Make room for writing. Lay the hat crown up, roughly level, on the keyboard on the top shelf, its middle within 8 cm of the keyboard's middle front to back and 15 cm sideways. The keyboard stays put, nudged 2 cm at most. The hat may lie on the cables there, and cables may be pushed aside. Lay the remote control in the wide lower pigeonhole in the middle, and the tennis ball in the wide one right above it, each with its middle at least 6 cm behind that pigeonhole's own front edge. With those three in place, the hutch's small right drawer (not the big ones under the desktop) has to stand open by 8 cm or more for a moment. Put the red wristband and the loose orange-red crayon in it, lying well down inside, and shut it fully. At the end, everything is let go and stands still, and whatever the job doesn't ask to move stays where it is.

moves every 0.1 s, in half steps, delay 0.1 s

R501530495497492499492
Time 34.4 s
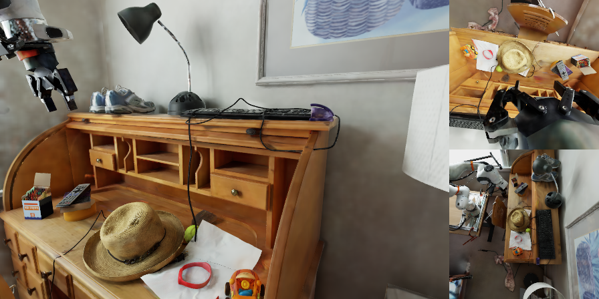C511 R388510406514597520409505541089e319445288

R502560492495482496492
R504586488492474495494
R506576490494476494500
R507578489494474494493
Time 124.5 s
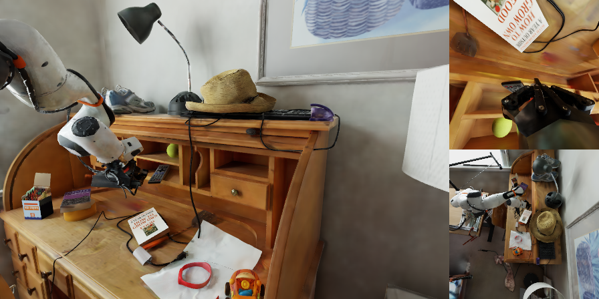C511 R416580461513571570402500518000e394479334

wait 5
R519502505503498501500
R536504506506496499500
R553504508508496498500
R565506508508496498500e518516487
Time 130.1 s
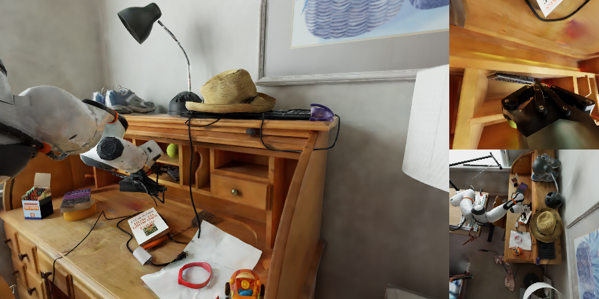C511 R432573472513549586401499516000e408501325

R455482362464496503500
R462488383471498501500
R470488380471498501500
R472494375471500501500e404356464
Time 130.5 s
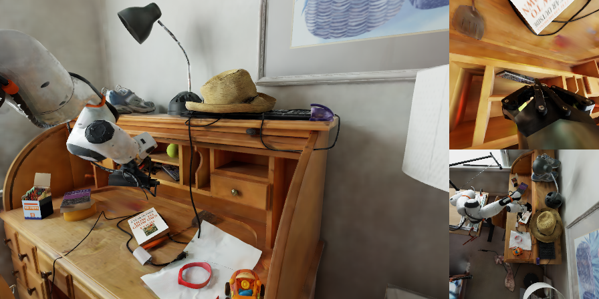C511 R429569460512558580401499515000e401483320

R475496366467500503500
R475500384473500502500
R487502382472504500500
R497506378473506502500
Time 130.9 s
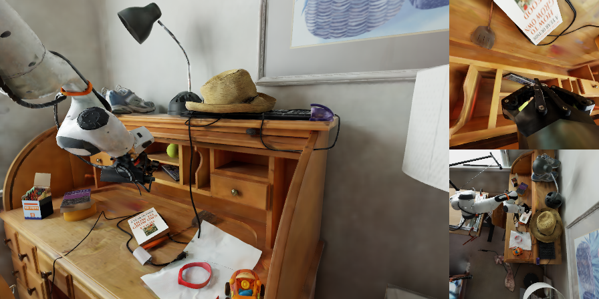C511 R430566449512565575401499516000e392469316

R509510371474508504500
R504510390479508503500
R509510390479508503500
R509512390479510503500
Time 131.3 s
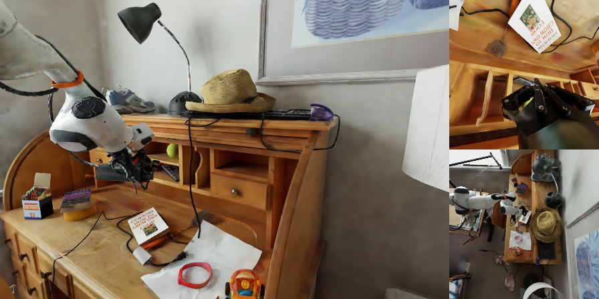C511 R435565438514570570402499521000e383461313

R514512382477512504500
R503514400480510502500
R510514401482510501500
R519514403485512502500
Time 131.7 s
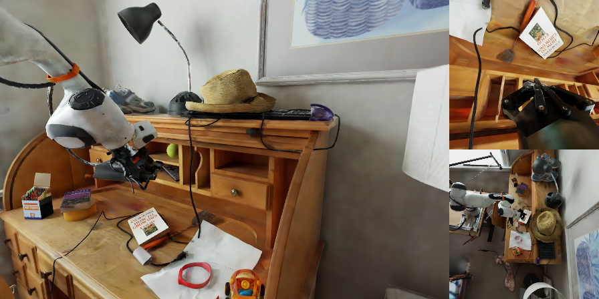C511 R440564428517573566403500525000e378456312

R530516398486514504500
R519518414489512504500
R526520419490514503500
R532518425494516501500
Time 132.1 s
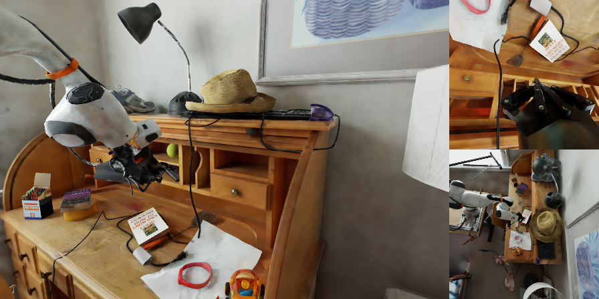C511 R448563419521575563405501531000e374454311

R545518424497518502500
R535516437497514502500
R543514439498516501500
R548512443501516502500
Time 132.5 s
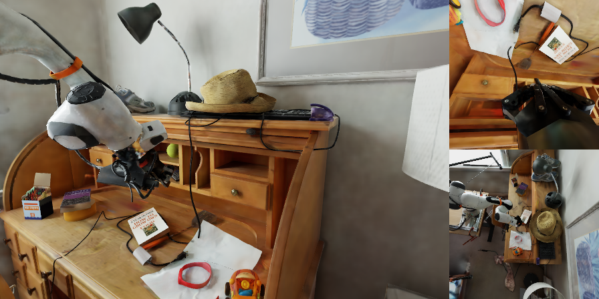C511 R458564410527575560408501539000e374454309

R558512442503518501500
R542514454503514501500
R547518453503516501500
R551520453504516500500
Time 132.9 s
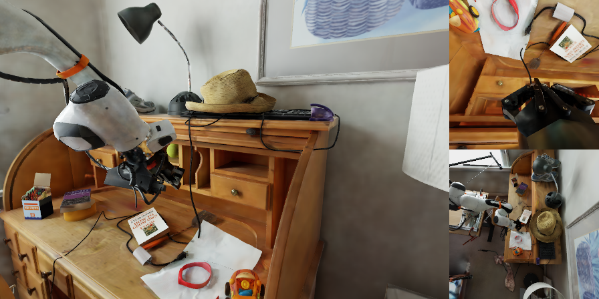C511 R466563404531574559411502545000e376455308

R563518446504520500500
R544520457503514501500
R550520459505514501500
R554520461504516500500
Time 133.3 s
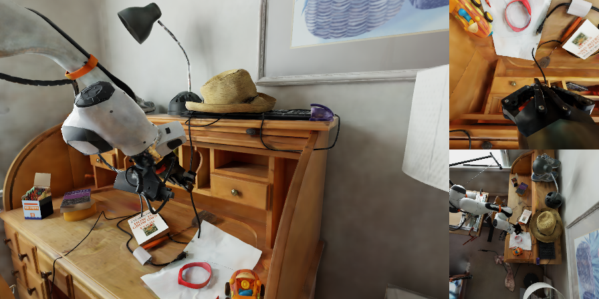C511 R476563398537573558415501553000e379457306

R565518457504518500500
R548520467503514501500
R550522491503510501523
R557522513501508502523
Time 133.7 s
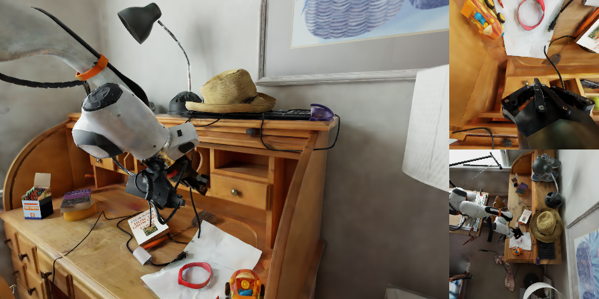C511 R488562392543571556420501560002e383460305

R540522520501506502521
R539522537501502502533
R539524546500500504525
R545532559500498504526
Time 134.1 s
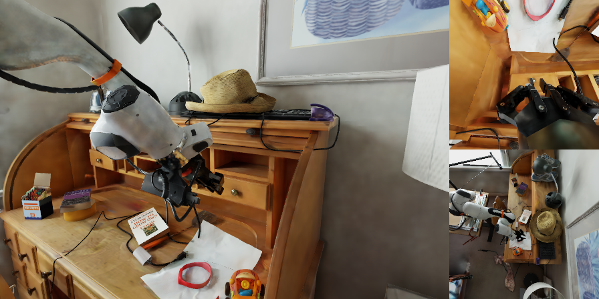C511 R496562396546570555422502562026e386463310

R543538565500498504521
R536544565500498504512
R527548549
R520554537500498507500
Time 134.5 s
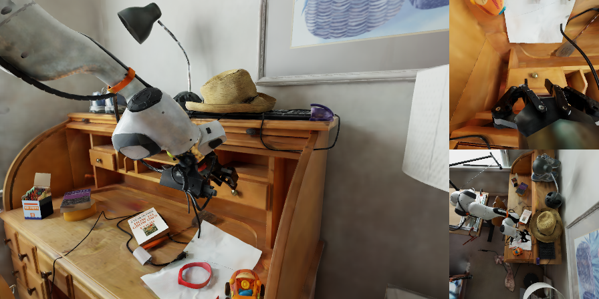C511 R503562405546569556422502562050e390467318

R515556526500498507500
R511556519500498507500
R506554515499498505500
R502552511499498505500
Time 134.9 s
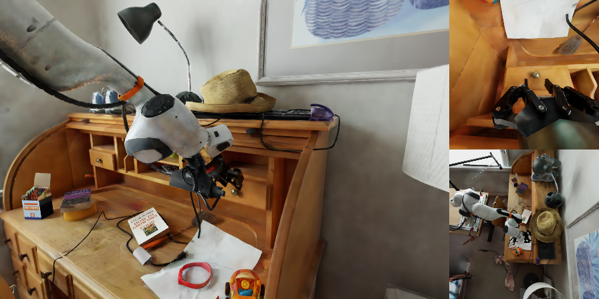C511 R507565411546569556422502562050e393472323

R500550507499498505500
R499550505500500507500
R498550504500500507500
R496550505500500507500
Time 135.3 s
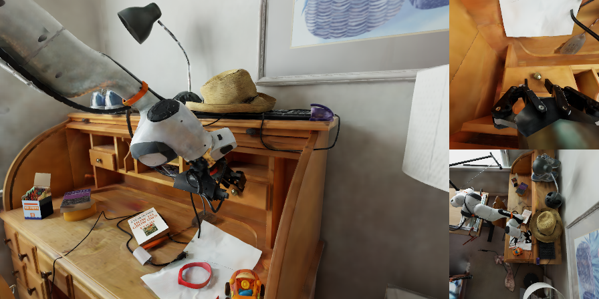C511 R509567413546569556422502562050e394474325

R492548502499498505500
R491542501499498505500
R489540502499498505500
R489538502500498507500
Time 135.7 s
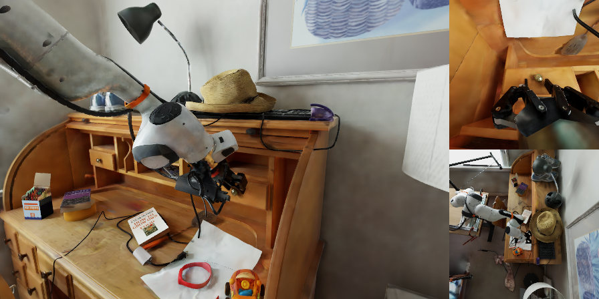C511 R509569413546570555422502562050e395476325

R489536502500498507500
R488536503501498506460
R488536503501498506460
R488536503500500504460
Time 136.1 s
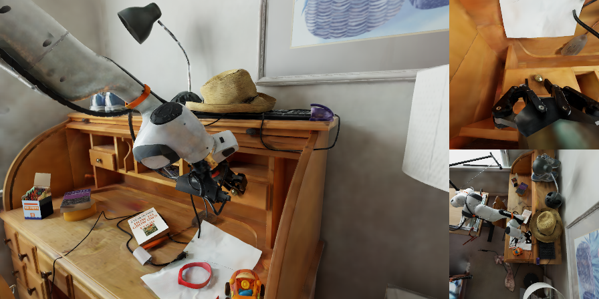C511 R509569413545570555421502562043e395476325

R490530503500500504462
R500500500500500500500
R500500500500500500508
R499500498500500500508
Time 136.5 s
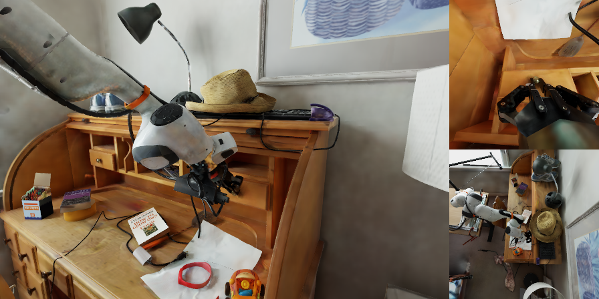C511 R508570414543571556421500561021e395476325

R496498498500500500508
R495500499
R493500500
R493500500
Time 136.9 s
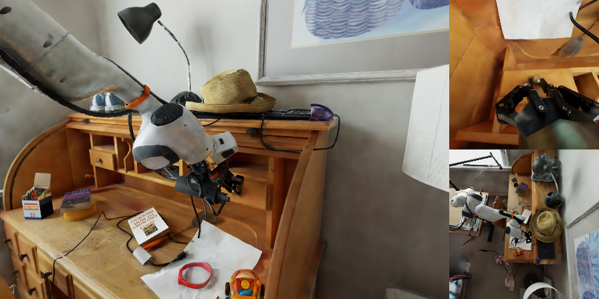C511 R508570413544570556421501561029e395476325

R491506496501500502505
R489510493501500502505
R489512493
R489518493
R490522492
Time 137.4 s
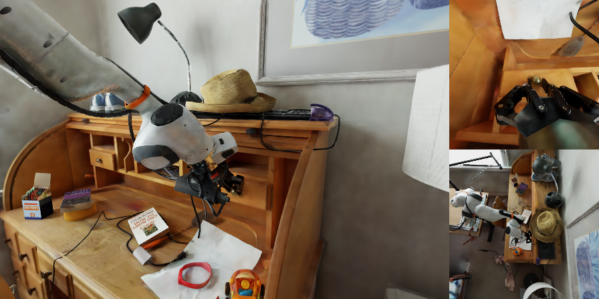C511 R508570413544571556421501561034e395476325

R491524493
R493520492
R497514490
R497508490
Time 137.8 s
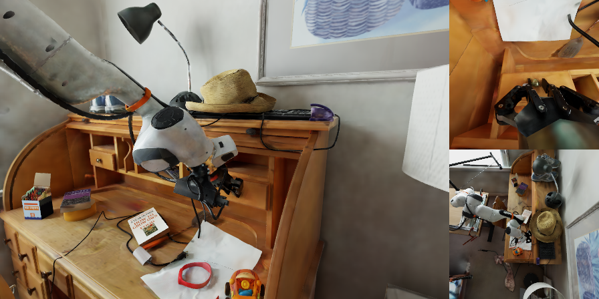C511 R507572414543571556421499561034e396477325

R497506490
R497506490
R497506490
R497506490
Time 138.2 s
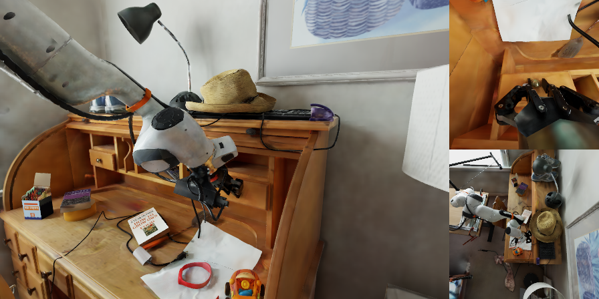C511 R507572414543571556421499561034e396477325

R495506491
R493506492
R491504493
R492502495
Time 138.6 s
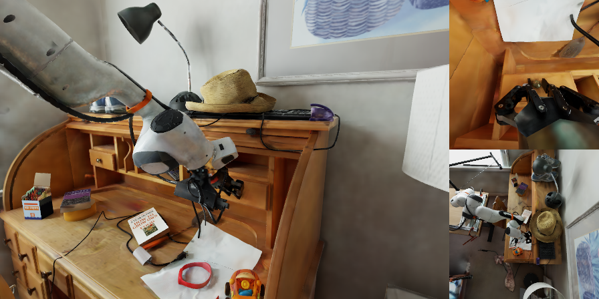C511 R508573413544570556421500561034e397478324

R493500497
R495498496
R496496498
R496496498
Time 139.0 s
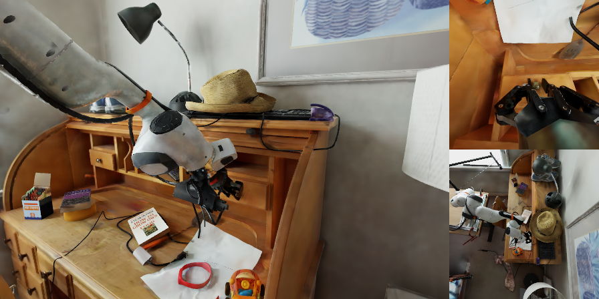C511 R507574413543570556421500561034e397477324

R496494498
R496494498
R496496498
hold
